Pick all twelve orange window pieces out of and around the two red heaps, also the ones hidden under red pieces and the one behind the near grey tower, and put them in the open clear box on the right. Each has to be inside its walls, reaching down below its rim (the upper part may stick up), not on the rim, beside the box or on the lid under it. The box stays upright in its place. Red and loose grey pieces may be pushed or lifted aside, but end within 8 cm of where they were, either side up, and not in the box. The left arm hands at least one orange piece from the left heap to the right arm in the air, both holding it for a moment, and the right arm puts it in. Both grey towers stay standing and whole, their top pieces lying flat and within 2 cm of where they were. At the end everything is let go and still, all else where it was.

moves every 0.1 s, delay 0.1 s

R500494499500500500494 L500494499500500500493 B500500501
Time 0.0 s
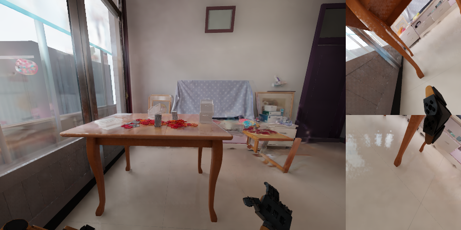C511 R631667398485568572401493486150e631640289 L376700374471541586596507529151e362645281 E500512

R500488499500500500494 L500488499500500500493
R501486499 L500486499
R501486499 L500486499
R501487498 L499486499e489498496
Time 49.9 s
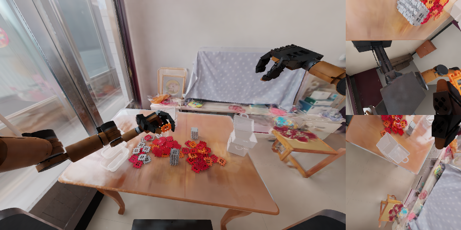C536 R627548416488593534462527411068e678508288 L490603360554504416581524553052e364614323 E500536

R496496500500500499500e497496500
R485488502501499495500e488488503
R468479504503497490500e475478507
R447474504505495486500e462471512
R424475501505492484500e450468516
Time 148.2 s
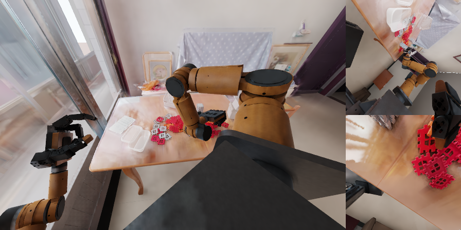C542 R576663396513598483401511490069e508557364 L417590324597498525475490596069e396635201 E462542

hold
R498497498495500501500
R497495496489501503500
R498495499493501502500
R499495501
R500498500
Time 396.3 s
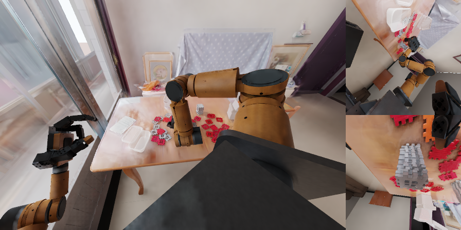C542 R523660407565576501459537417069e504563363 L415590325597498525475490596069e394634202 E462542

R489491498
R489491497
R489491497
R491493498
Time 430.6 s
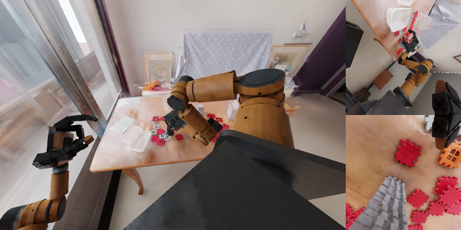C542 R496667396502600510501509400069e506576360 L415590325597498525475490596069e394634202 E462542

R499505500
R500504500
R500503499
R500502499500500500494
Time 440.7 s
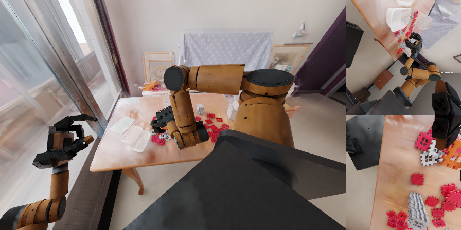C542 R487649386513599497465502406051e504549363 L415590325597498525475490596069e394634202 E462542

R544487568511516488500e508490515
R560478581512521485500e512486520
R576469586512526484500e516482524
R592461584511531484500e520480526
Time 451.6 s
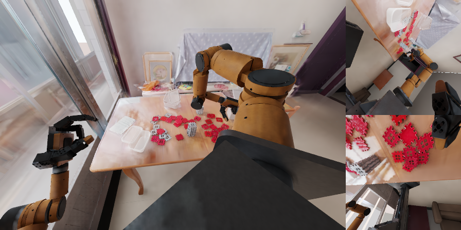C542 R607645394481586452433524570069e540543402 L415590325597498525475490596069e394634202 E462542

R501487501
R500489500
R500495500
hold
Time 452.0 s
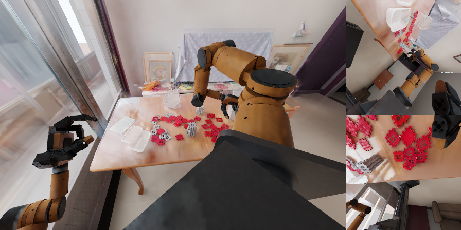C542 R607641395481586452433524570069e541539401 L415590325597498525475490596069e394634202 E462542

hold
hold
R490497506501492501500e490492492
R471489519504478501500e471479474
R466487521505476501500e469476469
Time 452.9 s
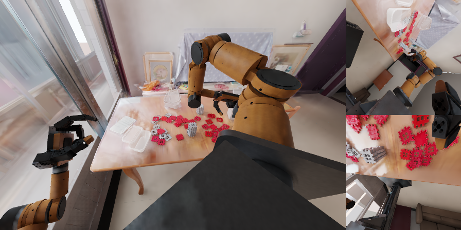C542 R597637401492588453417520551069e531532392 L415590325597498525475490596069e394634202 E462542

hold
R500500503501499499500e498501499
R498498510501494497500e493504496
R495495519502487494500e487507492
R490493528503481491500e481510488
R481492535503476489500e477515484
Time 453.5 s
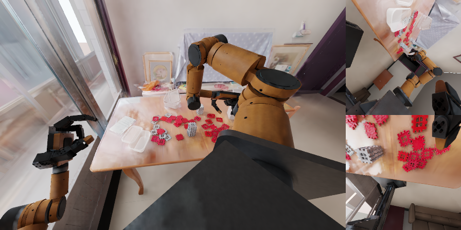C542 R595634409509590456411526537069e526535389 L415590325597498525475490596069e394634202 E462542

R468494540504472489500e474518480
R453498542505467490500e472520476
R438503539506463491500e472523473
R422509531505461493500e473524470
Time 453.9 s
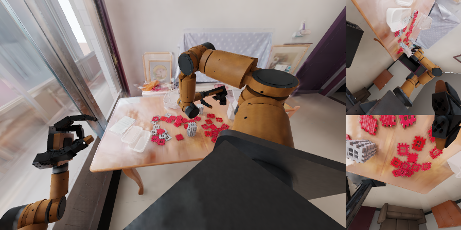C542 R575633428540589477408540494069e515543379 L415590325597498525475490596069e394634202 E462542

R408517519504459496500e474525467
R397523503503459500500e477524465
R393528484500460503500e480523464
R394532466498461505500e484522464
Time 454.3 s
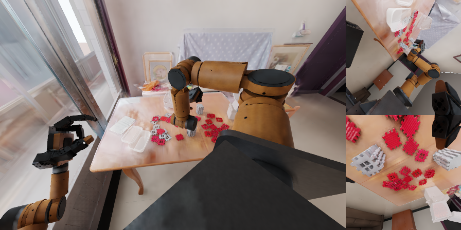C542 R531642431544589509429541444069e505553365 L415590325597498525475490596069e394634202 E462542

R401532452497463507500e487521466
R413529442495467508500e490518469
R428525438494473508500e493514472
R444520443494479507500e495512477
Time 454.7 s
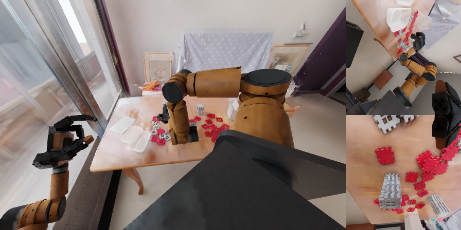C542 R492654408525594521461530413069e501561353 L415590325597498525475490596069e394634202 E462542

R461513455495484505500e497508483
R479507473497491503500e498504490
R493503490499497501500e500502497
R499501498
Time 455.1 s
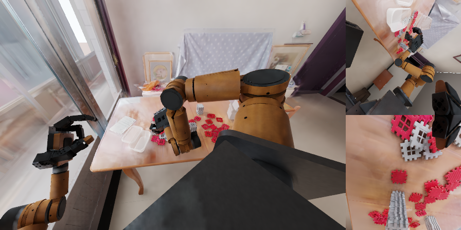C542 R481657396517597520473524407069e500563347 L415590325597498525475490596069e394634202 E462542

hold
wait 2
R500506501
R500512502
R501514502e504518514
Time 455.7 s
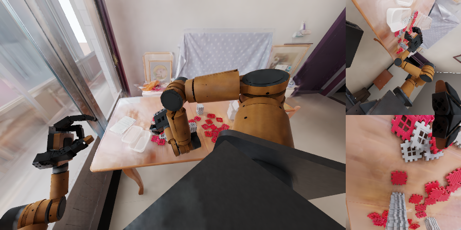C542 R481660396517597520473524407069e500566348 L415590325597498525475490596069e394634202 E462542

R501510501e504515518
R502507501
R500506500
R500505500
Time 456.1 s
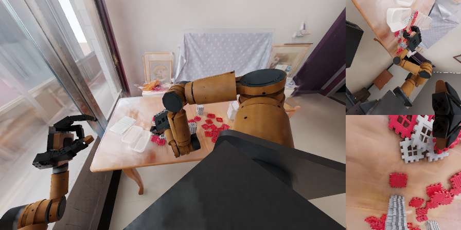C542 R481663396516597520473524407069e501570353 L415590325597498525475490596069e394634202 E462542

R503503501e504507513
R506502503e505507517
R511502506
R513501507
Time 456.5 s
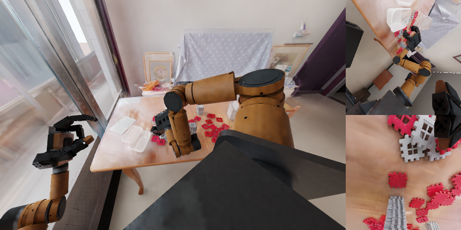C542 R483664397516597520473524407068e502572356 L415590325597498525475490596069e394634202 E462542

R513501507
R513501507
R510501506
R508501504
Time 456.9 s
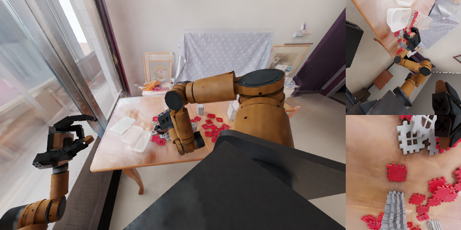C542 R488664400516597520473524407069e503572359 L415590325597498525475490596069e394634202 E462542

R505494502e502497507
R502488501e500491507
R500492501
R495494499
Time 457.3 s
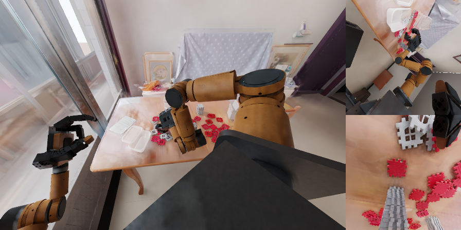C542 R490661401517597520473524407069e503570361 L415590325597498525475490596069e394634202 E462542

R491492497
R489491497
R489491498
R489491498
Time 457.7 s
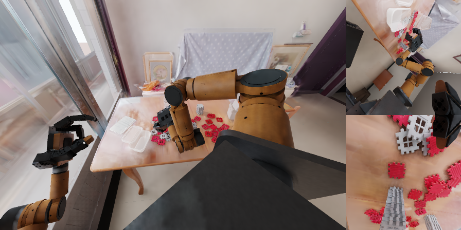C542 R486657400517596520473524407069e503567360 L415590325597498525475490596069e394634202 E462542

R489491497
R491492497
R491492498
R490492498
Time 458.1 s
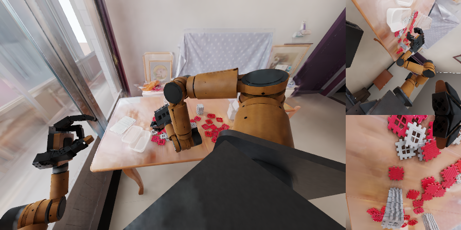C542 R482654399517596520473524407069e502563359 L415590325597498525475490596069e394634202 E462542

R490491497
R490491497
R489491497
R489491497
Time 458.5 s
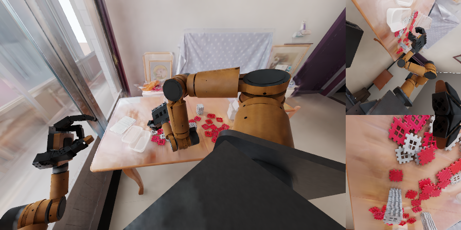C542 R477650398517596520473524407069e502559358 L415590325597498525475490596069e394634202 E462542

R491492498e501496505
R495490499e502495507
R500488500
R500488500
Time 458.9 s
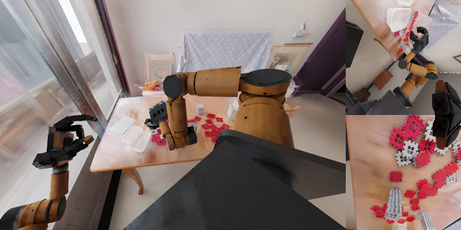C542 R475646397517597520473524407069e502557359 L415590325597498525475490596069e394634202 E462542

R500494500
hold
hold
hold
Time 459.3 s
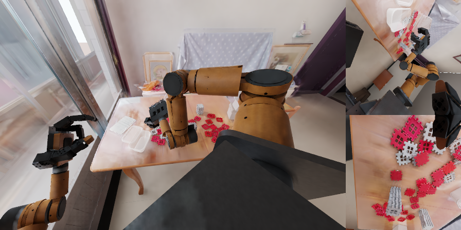C542 R475644397517597520473524407069e502553360 L415590325597498525475490596069e394634202 E462542

R502496507501501500500e501497501
R510486525503504498500e503486505
R521470549507508497500e507473509
R534454568509512497500e512462511
R550440580510517497500e518451513
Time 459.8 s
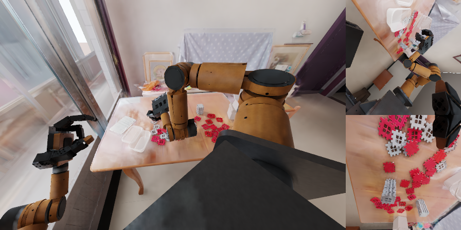C542 R485632416523594526464533413069e506543363 L415590325597498525475490596069e394634202 E462542

R568428584510522499500e525445514
R586422579508526502500e533441513
R601424567506530505500e541441512
R611433549503531508500e547445510
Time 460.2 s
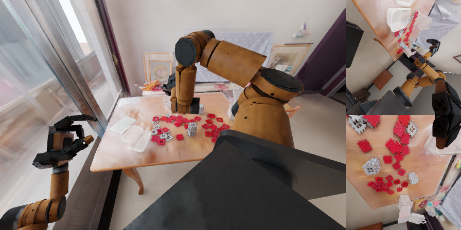C542 R522601449533591525433541438069e519520368 L415590325597498525475490596069e394634202 E462542

R613448530500531511500e551450507
R608465513498529514500e552457505
R594481500496525515500e550466504
R576493492496520513500e543475502
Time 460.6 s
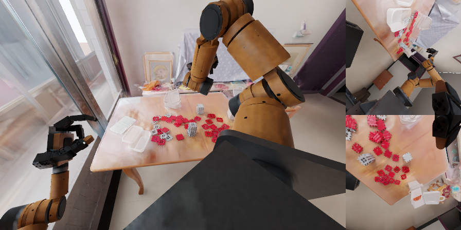C542 R568586456523597509407524472069e539503371 L415590325597498525475490596069e394634203 E462542

R554500490497515511500e532484502
R530502493498509506500e519492501
R510501498499503502500e507498501
hold
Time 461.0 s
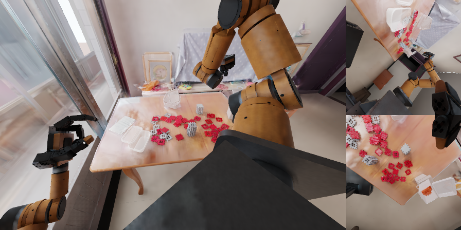C542 R583586453514599503402514485069e549497371 L415590325597498525475490596069e394634202 E462542

hold
hold
hold
hold
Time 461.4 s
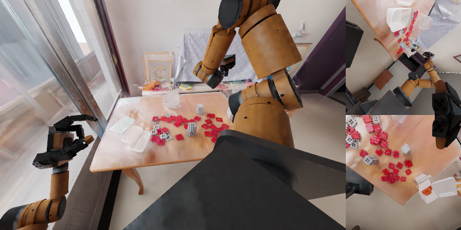C542 R583586453513599503402514485069e549497371 L415590325597498525475490596069e394634202 E462542

hold
hold
hold
hold
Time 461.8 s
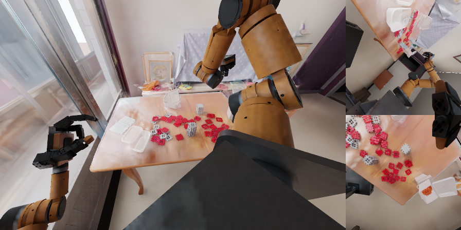C542 R583586453513599503402514485069e549497371 L415590325597498525475490596069e394634202 E462542

hold
hold
hold
hold
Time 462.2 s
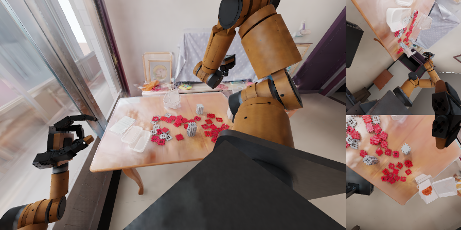C542 R583586453513599503402514485069e549497371 L415590325597498525475490596069e394634202 E462542

done
